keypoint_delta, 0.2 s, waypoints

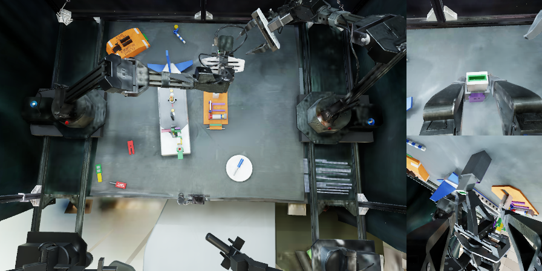R 150 840 492, -75 63 -21, 58 47 -67, 59. L 70 876 478, 3 57 82, 100 0 -3, 28. Camera 963, 0 98 18, 100 0 0

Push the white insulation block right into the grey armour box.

R500500500497498503503502497 L500505500472499501528499499
